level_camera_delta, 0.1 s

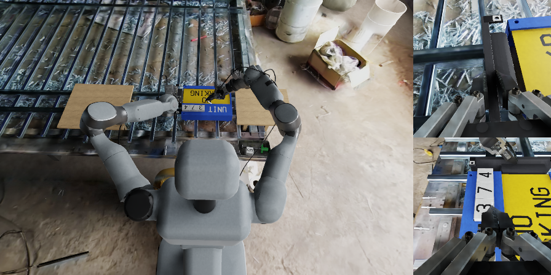R 28 997 848, -76 65 -1, -1 0 100, 2. L -161 1065 915, 1 71 71, 100 -1 0, 12. Camera 1206, 2 86 51, 100 -3 0

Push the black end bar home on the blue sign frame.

R500500500500500500498 L510501499500500500488
